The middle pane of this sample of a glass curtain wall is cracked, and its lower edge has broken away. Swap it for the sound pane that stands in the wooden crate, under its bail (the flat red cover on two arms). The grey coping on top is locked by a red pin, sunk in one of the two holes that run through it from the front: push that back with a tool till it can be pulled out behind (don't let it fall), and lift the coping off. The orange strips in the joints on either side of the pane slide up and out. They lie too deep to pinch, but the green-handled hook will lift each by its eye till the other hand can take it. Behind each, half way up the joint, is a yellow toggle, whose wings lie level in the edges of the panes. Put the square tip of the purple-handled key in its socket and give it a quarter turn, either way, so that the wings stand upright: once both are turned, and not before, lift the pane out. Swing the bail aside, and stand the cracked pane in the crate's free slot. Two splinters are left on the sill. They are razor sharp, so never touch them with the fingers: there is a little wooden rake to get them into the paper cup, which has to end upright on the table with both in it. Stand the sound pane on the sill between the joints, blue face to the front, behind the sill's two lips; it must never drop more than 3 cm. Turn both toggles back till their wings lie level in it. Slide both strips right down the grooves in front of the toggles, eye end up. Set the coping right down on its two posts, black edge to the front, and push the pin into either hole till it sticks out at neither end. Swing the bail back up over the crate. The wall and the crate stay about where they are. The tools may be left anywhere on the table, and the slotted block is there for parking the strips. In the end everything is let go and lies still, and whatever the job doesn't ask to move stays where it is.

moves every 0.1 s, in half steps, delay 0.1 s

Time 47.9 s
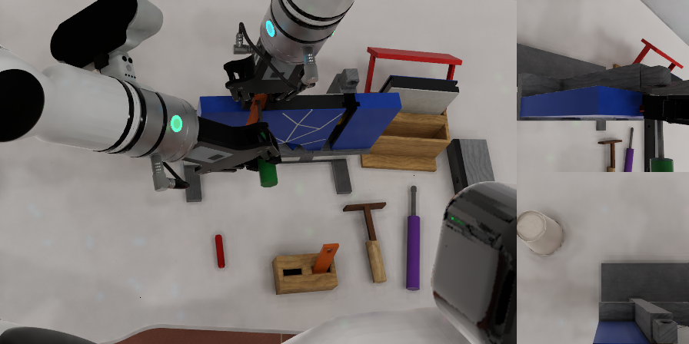C565 R528661342499600509599500513018e582576319 L531661324567571522571430509017e434584276

L500504500
L501502484
L505502470
R500476502 L503504448
R500452502 L503504440
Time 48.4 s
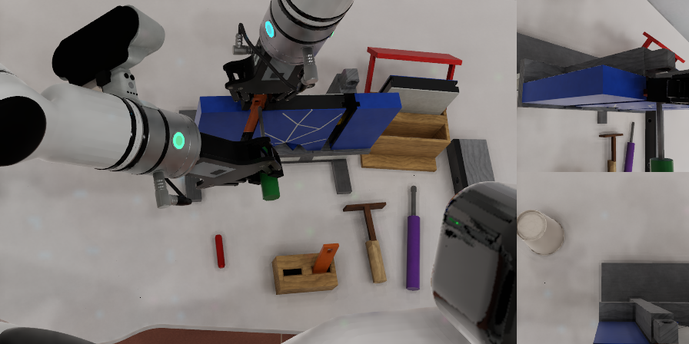C565 R528660342499600509599500513018e582574318 L533662318568570522570430509017e433584275

R500432502 L482524457501506512490e496484492
R500426502 L465540482503510520490e502486510
R502422502 L460542494505510522490
R502450502 L474528495503506514490
R513502485 L472530497501508516490
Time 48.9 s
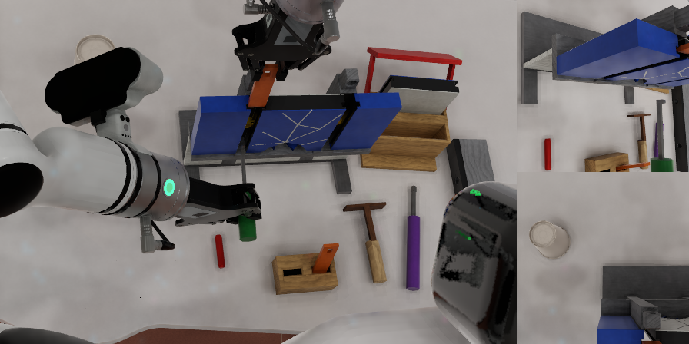C565 R528644342498599510599500513018e582567317 L526669311559578519579439504017e433582274

R528540465 L462544498501512522490
R536548464 L460546498503512522490
R500500500 L500500500500500500490
R500500500500500500490 L500500500500500500490
R503510486 L492508500
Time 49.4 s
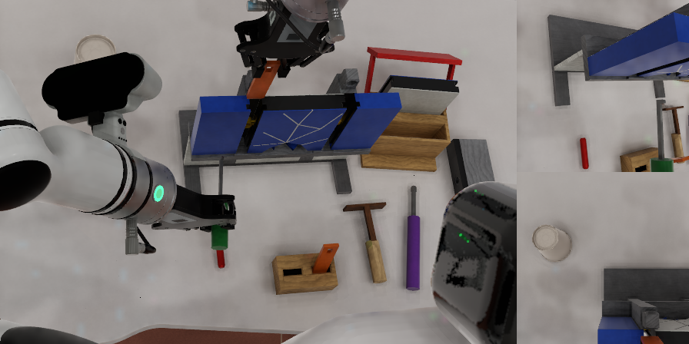C565 R528646340497599511599501512018e583567318 L522674311553583517585447499017e434582276

R504504496 L492510498
R504500502
hold
hold
R504490502 L488514499500504506490
R504482502 L476528497501506514490
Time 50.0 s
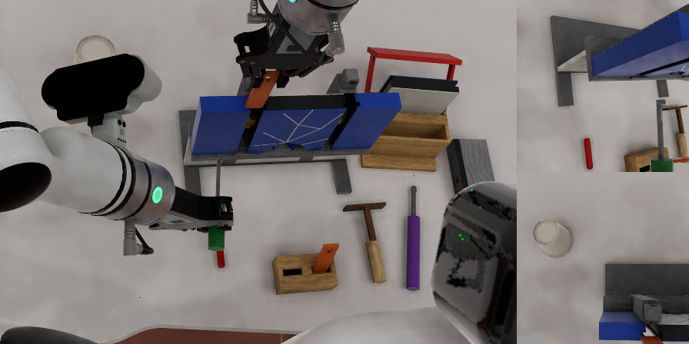C565 R529646340497599511599501513018e584567318 L520676310550585516586449497017e434582277

R501478486 L462544498503510522490
R501480470 L456552496503514524490
R501486472 L466540498501510518490
R510512467 L470536499501510518490
R520536455498500498490 L466540498503512520490
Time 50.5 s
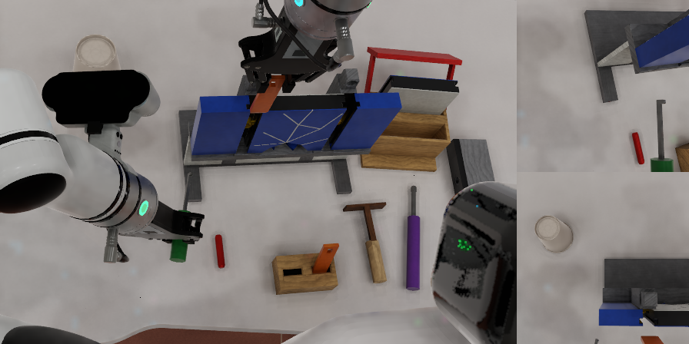C565 R529643334497599511599502512018e586566319 L510687310535593514593466488016e436586280

R526548451 L464544496503512520490
R526554463496500498490 L466542498501510520490
R526560467 L466540498501510520490
R528562469496500498490 L468540498503512518490
R517542477 L480528497501506512490
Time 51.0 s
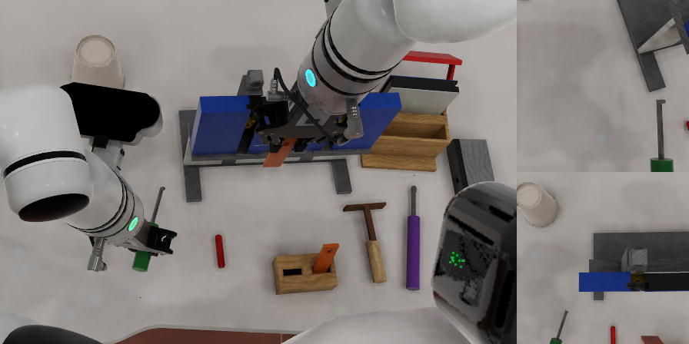C565 R536657324499600508599500512018e591572321 L500698309519597513596484478016e440591284

R517542479496500500490 L480528497501506512490
R521552473 L470536497501510518490
R528562467496500498490 L464542496501510520490
R517540477 L482526499503508512490e507534490
R517540477496500498490 L488526499500506508490e505536484
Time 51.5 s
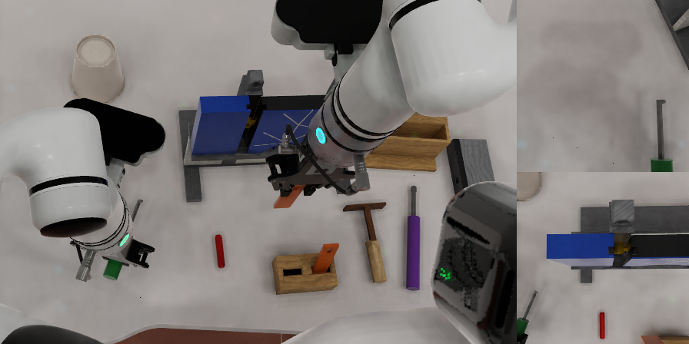C565 R541669319499600506599500512018e595579323 L494706309507599514596497471017e443596285

R521552473 L486536491498502508490
R521546473496500498490 L488530493498502506490
R517540477 L498526494
R517544479496500500490 L500530498e505530482
R519544475 L502520496500500500514e503526480
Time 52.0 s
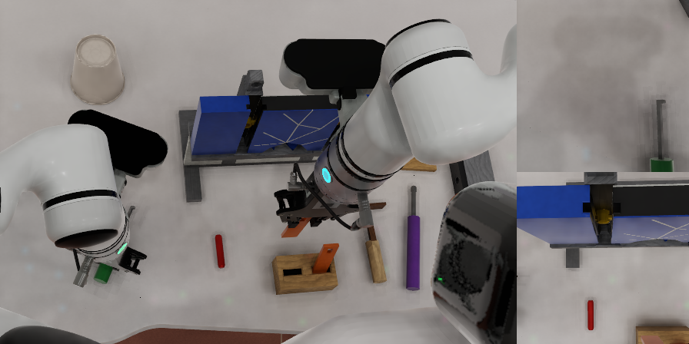C565 R546680313500600504599500512018e597585323 L491713309503599514595501469016e444602283

R513536479 L500510492498498500514
R511526483 L500488494500500500511
R507520488 L498474494
R506514492498500498490 L496476496
R504510492 L492480496
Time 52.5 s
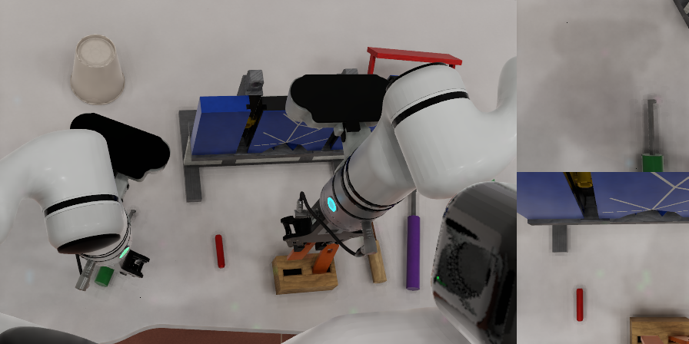C565 R548687310500600503599500512018e599590322 L492710308503599513595501469028e444603281

R504506494 L496482496
R504506496 L496484498
R504506496 L498486498
R504506496 L498486498
R502504496 L498490498
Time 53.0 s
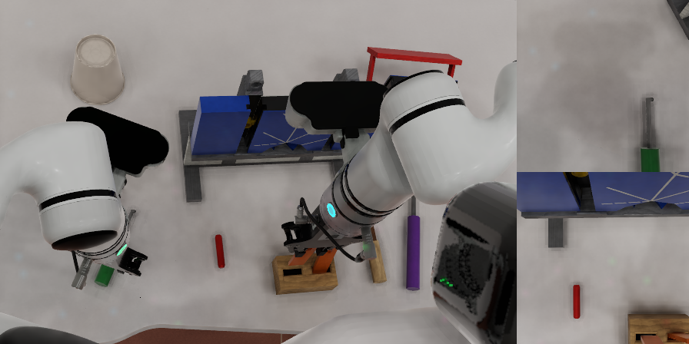C565 R549688309501600502599499512018e599591322 L492706307503599513595501469028e442601281

R502504496 L496494500
R504506496
R504506496 Le498506492
Le500506492
L500504494
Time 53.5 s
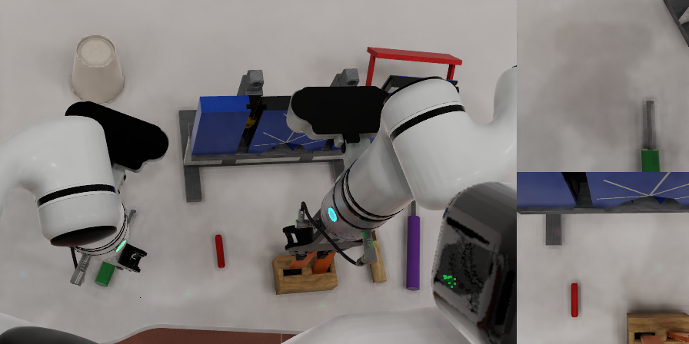C565 R549689309501600502599499512018e599592322 L491705308503599514595501469028e442600281

L500502494
L500502494
L498502496
L498502496
L498502496
L498502496
L498502496
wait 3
R498508498498500502490 L500500504500506504533
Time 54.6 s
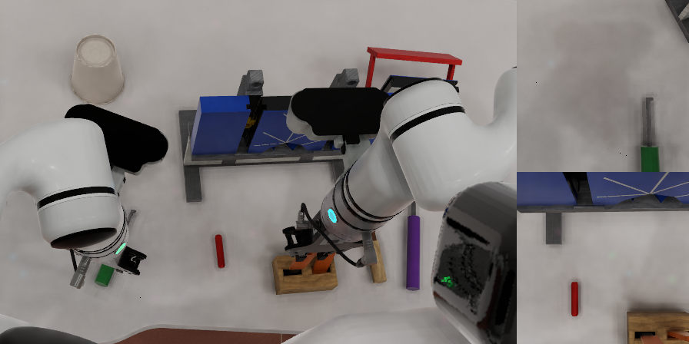C565 R549690309501600502599499512018e599592322 L491705307503599514595501469028e443601282

R498516496 L498498510500512510533
R498524498 L499496520503522518522
R498530500 L499494524503530522505
R498528500 L503494526503532524500
R498524498 L501494528503532524500
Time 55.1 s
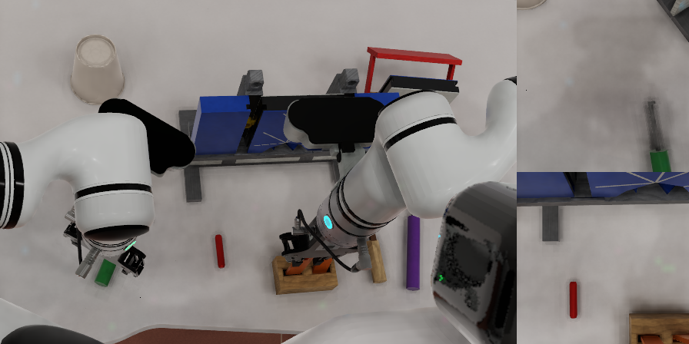C565 R549695308500600501599500512018e599595321 L489705310490598515586516452061e449602289

R498514500498500500514 L503494528503532522500
R498506500498500500513 L501492528505530522500e543520524
R498476500500500500510 L503492526505530524500e543526518
R498452498 L503496522503530524500
R530460505 L505496524503530522500
